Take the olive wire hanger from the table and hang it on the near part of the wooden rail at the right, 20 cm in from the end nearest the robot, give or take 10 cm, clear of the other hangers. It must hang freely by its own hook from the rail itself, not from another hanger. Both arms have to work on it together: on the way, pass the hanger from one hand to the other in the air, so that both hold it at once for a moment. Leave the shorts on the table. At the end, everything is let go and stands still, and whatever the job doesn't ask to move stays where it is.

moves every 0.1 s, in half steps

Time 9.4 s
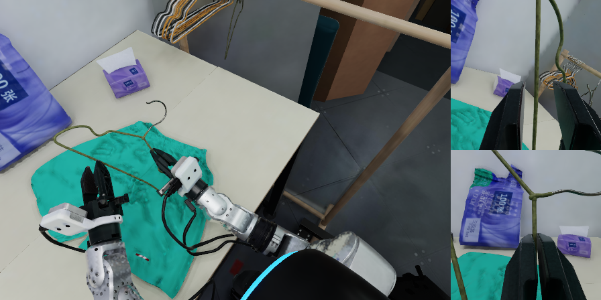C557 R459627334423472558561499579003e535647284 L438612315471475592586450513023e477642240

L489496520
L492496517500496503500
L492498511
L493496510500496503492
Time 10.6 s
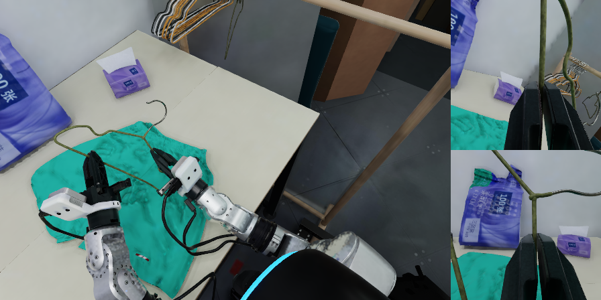C557 R459627335424472558561499579003e535647284 L437611320470476592586451515003e476639244

L496498499
L499498499
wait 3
R500500500500500500522
R500500500500500500522
R500500500500500500516
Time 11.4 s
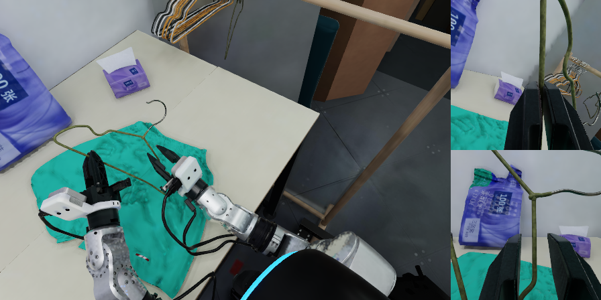C557 R459627335424472558561499579023e535647284 L436611320470476592586451515003e476639244

hold
hold
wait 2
R511496494 L499500501501504496498
R520490489501502496500 L497502503504506490498
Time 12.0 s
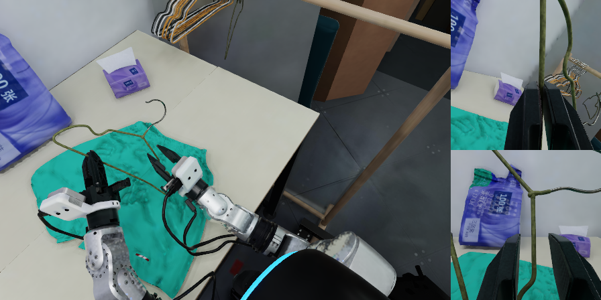C557 R460627334424472558561499579024e536647283 L436610320470475592586450514003e476639244

R542476471503504491500 L497506506510516473498
R558466458506506486500 L494514509512524459498
R565466446503498494500 L494514511515530450498
R562468440500492506500 L494516511515530448498
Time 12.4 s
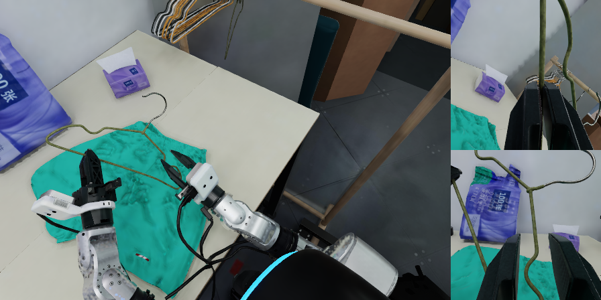C557 R470623328423476559562495578024e545649279 L435611321475473593573432500003e475637246

R556482437492480523507 L494516511517530446498
R553488434488474533507 L493516510517532446498
R552488433485470541509 L493514510518532445498
R553482432485470544505 L493514507518532445498
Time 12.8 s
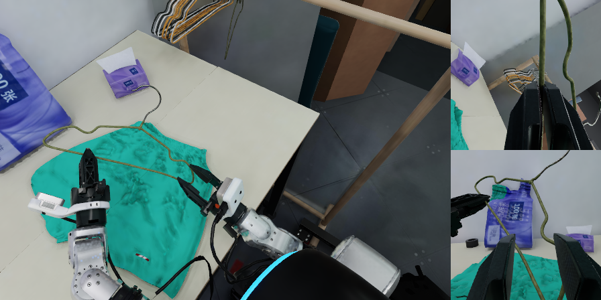C557 R478622319421469552553508584032e554650271 L434613323481471594552416484003e472635248

R550486437482470544515 L494512509518530448498
R548492443482470541513 L493512507517530449498
R536498460485478533513 L497508506514524460498
R528506474489484523507 L500508503511518469498
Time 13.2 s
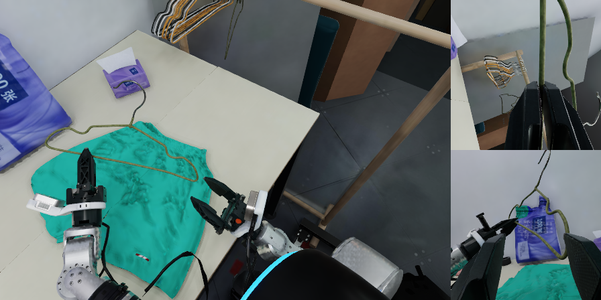C557 R486620309422453542533527590050e561648264 L433615324488466593521407469003e467630249

R515506487493492513500 L501502501507510482498
R508508494494496506500 L500498500504504490498
R503508497 L501496499
R503508497 L501494499
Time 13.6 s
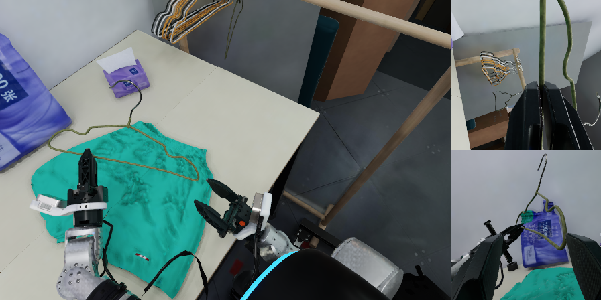C557 R487620308424450541529529591052e562648263 L433615324488466593515407468003e467630249

R503508497 L501494499
R503510497
R501506499
R500504500
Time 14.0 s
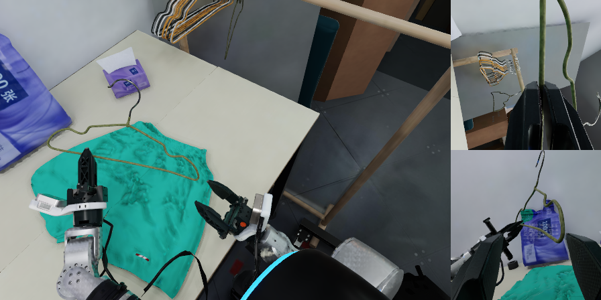C557 R487621307423451541529530591052e562647263 L433615324488465593515407467003e467630249

hold
hold
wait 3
R499504507499498504496
R494506514497494511500
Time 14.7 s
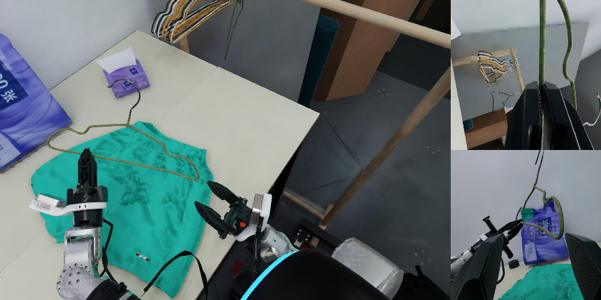C557 R487622307423451540527531591051e561648263 L433615324488465593515407466003e467630249

R492506526495490523490
R492508534492488528492
R490506538490488530487
R490502538492488528491
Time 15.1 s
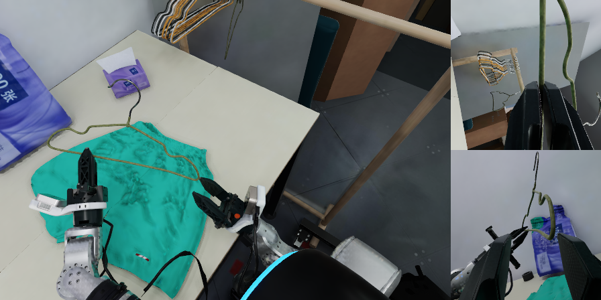C557 R485623311427442536516538591038e556649267 L433615324488465593515407466003e467630249

R482488536493490524484
R475478534493492521488
R475474529496494516487
R478478523494496511492
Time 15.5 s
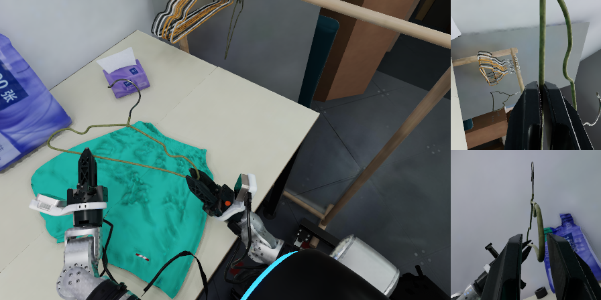C557 R480619317434433535504543590018e548650273 L433615324488465593515407467003e467630249

R489488514497498506479
R494492509499500504483
R500496506501500501495
R499494504
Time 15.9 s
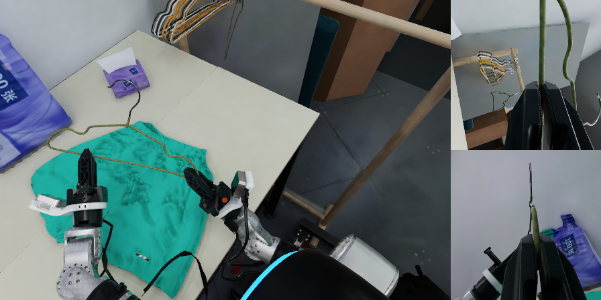C557 R479619318435433535502544590003e547650274 L433615324488465593515407467003e467630249

R500494503
R500494503
R500494503
R500494503
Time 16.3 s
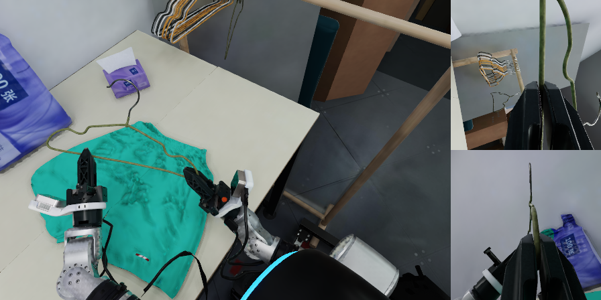C557 R479619318435433535502544590003e547650274 L433615324487465593515407466003e467630249

R501496501
R501496501
R501496501
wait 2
L501500501500502500522
L501500501499502501522
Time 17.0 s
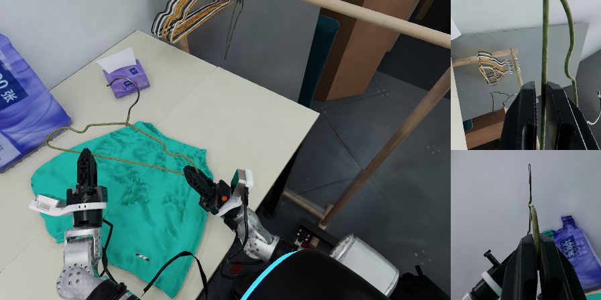C557 R479618318435432535502544590003e546650274 L433615324488465593515407466008e467630249

L499500501500500500516
R497504497 L496496499
R497504497 L497496500
R497504497
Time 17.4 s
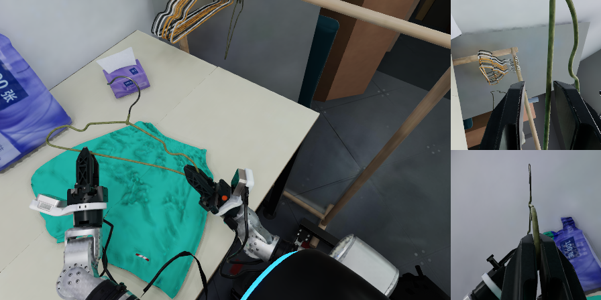C557 R479618319436432535503543590003e546650274 L433615324488465593514407467024e467630248

R500504497
R507502504500506497497 L503508480500500500509
R514502511499510496497 L505516458500500500509
R537498528500526492497 L506520428501500501515
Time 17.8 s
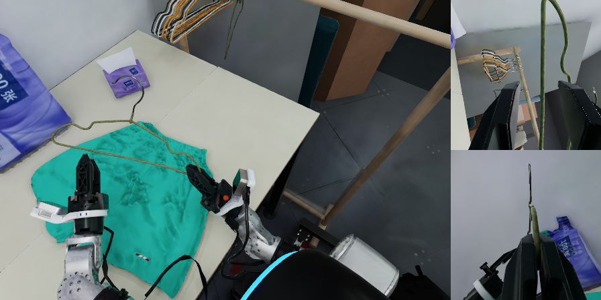C557 R481619320436434539507546589003e547650273 L434618320488466593514406468034e468633246

R557498542503538489497 L508518415504500501510
R577496556506552483497 L505514418504502501509
R588492564506560483497 L505510426
R594490570505564480497 L502510432503502500505
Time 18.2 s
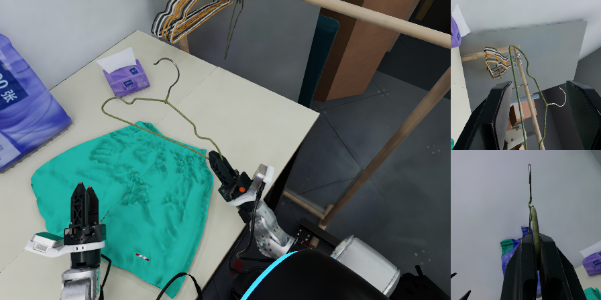C557 R494619330444440557536544582003e552650271 L434621307488465593515407467046e471640239

R597492570505564480497 L499514432
R597494570507564479497 L498510442
R597496570505566477497 L498508453
R600496567505566477497 L500504472
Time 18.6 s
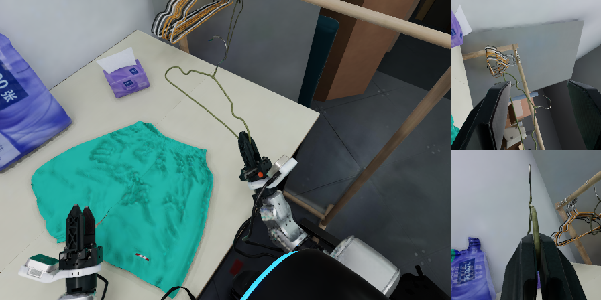C557 R510619342462445574569537562003e554650270 L434623298489465593515407466048e472642235

R601496560503566477497 L500504483
R606494546503566477497 L500502492
R609496534503566477497 L499504493
R613494522505564477497 L497504494
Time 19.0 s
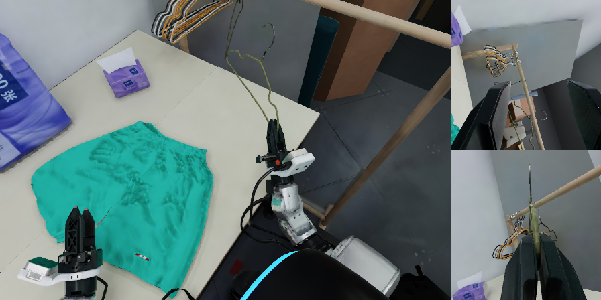C557 R528619350486448584591527532003e554650270 L434623297489464593515407466048e472642234

R618496515503564477497 L497504494
R619496510503566477497 L499502496
R617494509503566477497 L499502496
R617496509503566475497
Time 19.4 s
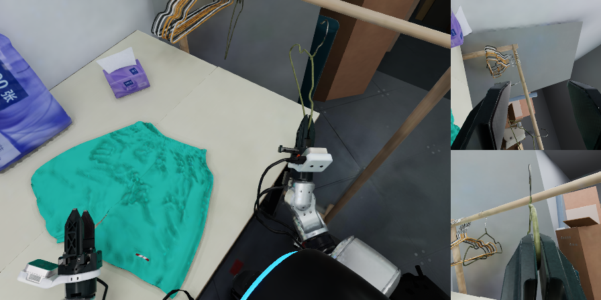C557 R548618352512447584599516495003e555650270 L434623297488464593515407466048e472643234

R617500509501566476497
R609498509501560476497
R599496508501556479497
R574498505500540483497
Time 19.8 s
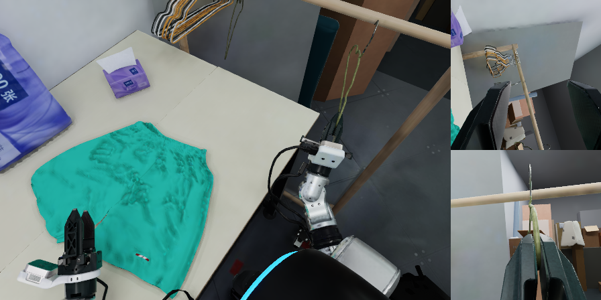C557 R565618353533445576593505463003e556649273 L434623297488464593515407466048e472643234

R552498501500530489497
R528498500500516492497
R514496500500508494497
R507494501
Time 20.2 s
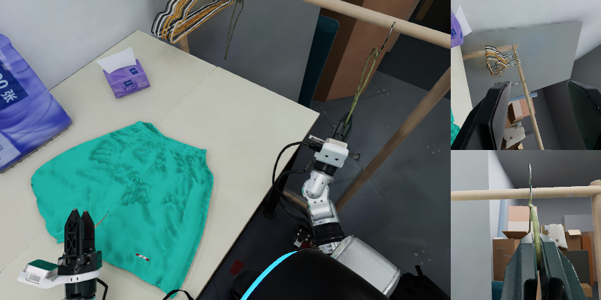C557 R569619353538444574589502455003e556649274 L434623297488464593515407466048e472643234

R506494500
R504492499
R504492499
R503494500
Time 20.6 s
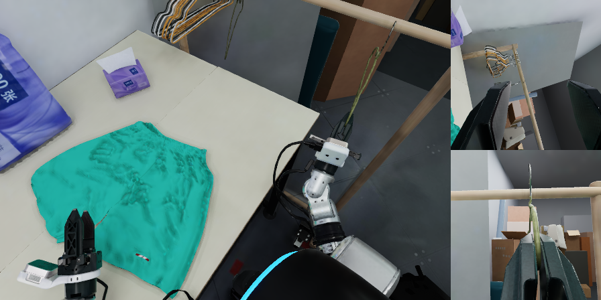C557 R570618353538444573589501455003e556649274 L434623297488464593515407466048e472643234

hold
hold
hold
hold
R504496510501504499497
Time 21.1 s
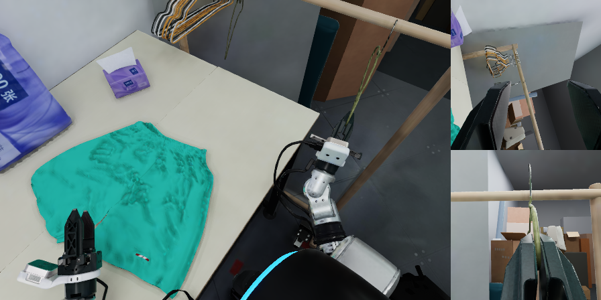C557 R570618353538443573589501454003e557649274 L434623297488464593515407466048e472643233

R507490521503510500497
R520492542503510500497
R530498552500508500497
R529504542
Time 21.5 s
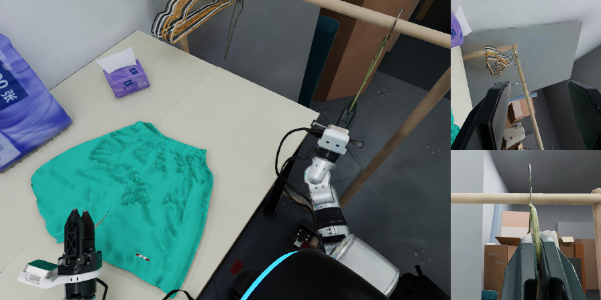C557 R573615360540441570587499450003e557647282 L434623297488464593515407466048e472643233

R524516532
R520522528
R514516523
R511522514
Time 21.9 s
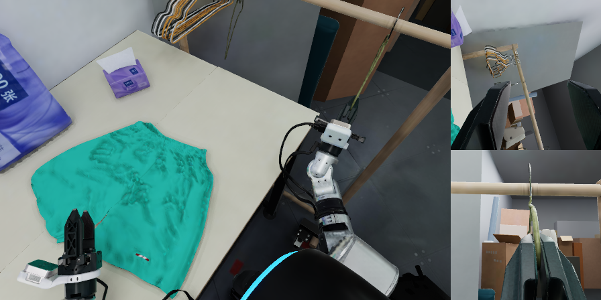C557 R576618364540441570586499449003e557645287 L434623297488464593515407466048e472643233

R507524507503500503497
R506518506
R506514506
R504512507
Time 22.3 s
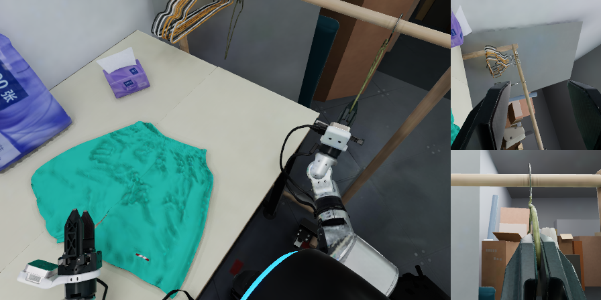C557 R577622365541441570586500449003e557644289 L434623297488464593515407466048e472643233

R503512508503500500497
R503510506
R503510506
R503510506
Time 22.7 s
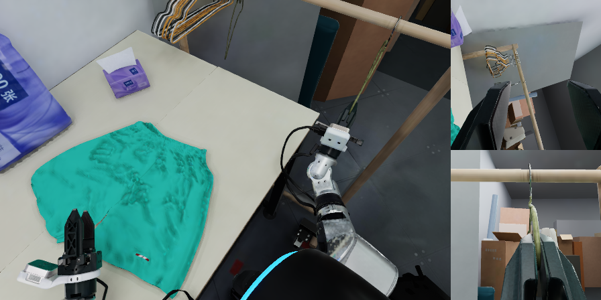C557 R578624366541441569586500449003e556643292 L434623297488464593515407466048e472643233

R501506504
hold
hold
hold
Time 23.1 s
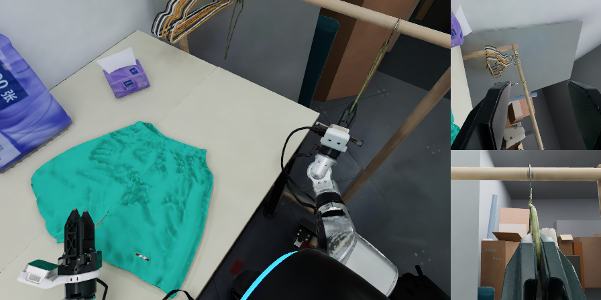C557 R578625366541441569586500449003e556642293 L434623297488464593515407466048e472643233

hold
hold
hold
hold
R499498501501498499526
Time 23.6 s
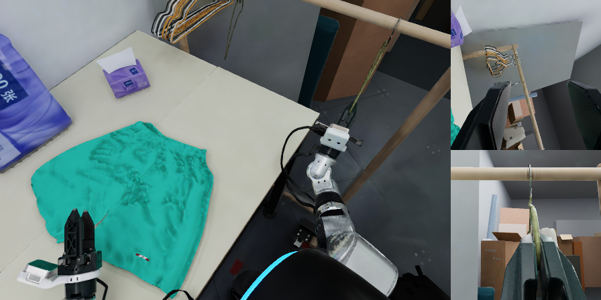C557 R578625366541441569586501449003e556642293 L434623297488464593515407466048e472643233

R500500500501498499526
R500502500500500500518
hold
hold
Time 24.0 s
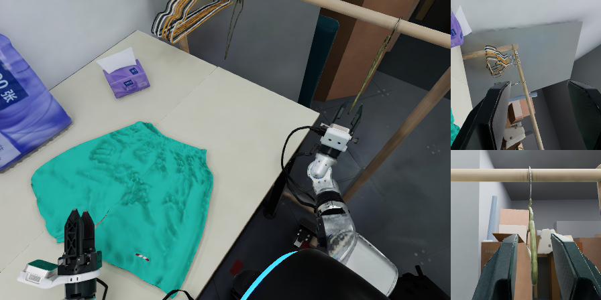C557 R578624367541440569586501449027e556642294 L434623297488464593515407466048e472643233

hold
hold
R493504493
R489508486
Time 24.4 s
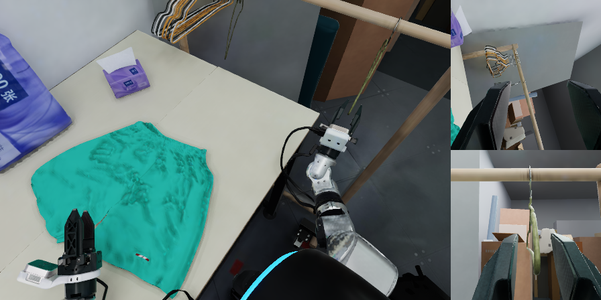C557 R577625366541440569586501449027e556642293 L434623297488464593515407466048e472643233

R479516468500500500515
R471522455501500499515
R466524447501500499519
R464522445503500497512
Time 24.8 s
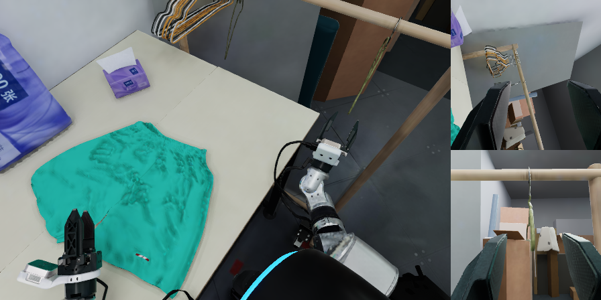C557 R573630358542441569586501449049e555646285 L434623297488464593515407466048e472643233

R470516456501500499510
R479510470501498499505
R490502485
R496502493
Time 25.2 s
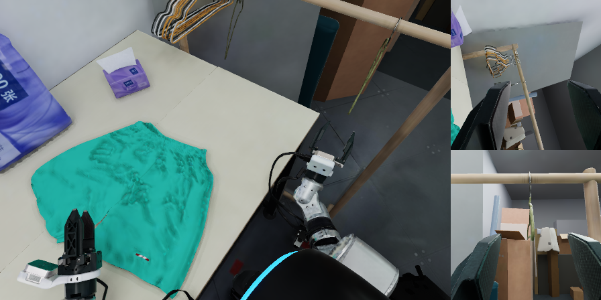C557 R569631353541440569586501450056e553648280 L434623297488464593515407466048e472643233

hold
hold
hold
hold
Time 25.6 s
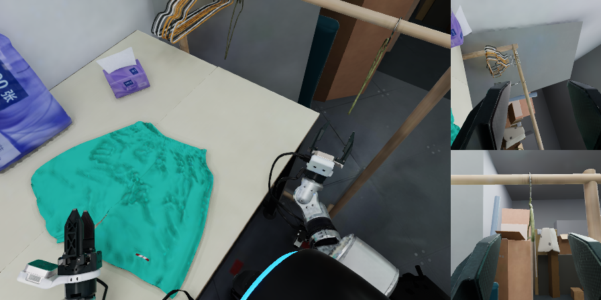C557 R569631353541440569587501450056e553648280 L434623297488464593515407466048e472643233

hold
hold
hold
hold
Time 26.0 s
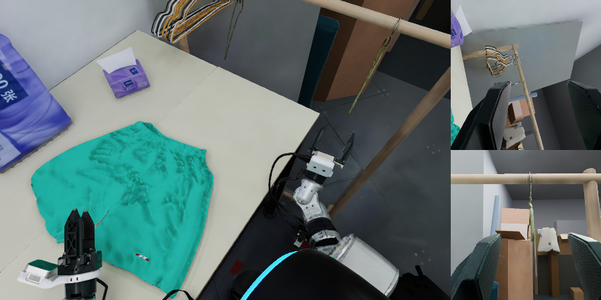C557 R569631353541440569586501450056e553648280 L434623297488464593515407466048e472643233

hold
hold
hold
hold
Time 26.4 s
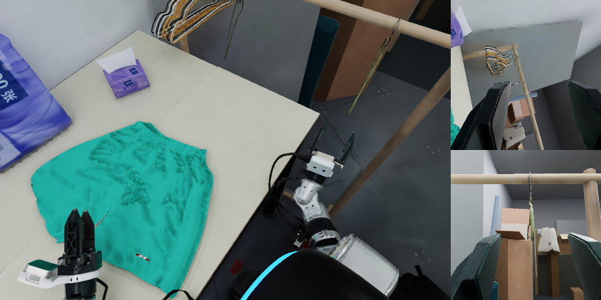C557 R569631353541440569587501450056e553648280 L434623297488464593515407466048e472643233

done
